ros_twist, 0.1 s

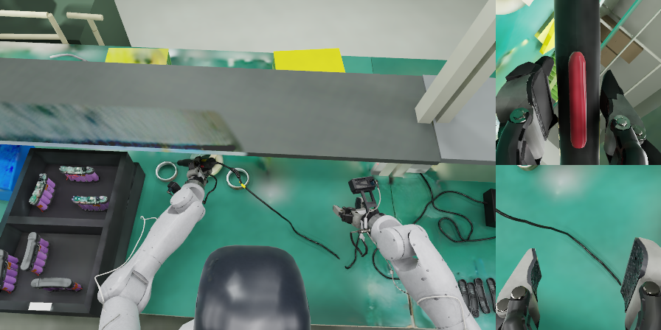R 459 -288 349, 63 36 -69, 29 -93 -22, 71. L 674 196 184, 89 -1 -46, 40 52 75, 35. Camera 42 -7 1376, 47 2 -88, 5 -100 0

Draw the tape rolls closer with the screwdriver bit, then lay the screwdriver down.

right_twist: {linear: {x: 0.000, y: -0.054, z: 0.026}, angular: {x: -0.10, y: -0.12, z: -0.07}}
right_gripper: {position: 0.072}
left_twist: {linear: {x: 0.145, y: 0.066, z: -0.002}, angular: {x: -0.18, y: 0.20, z: 0.44}}
left_gripper: {position: 0.000}
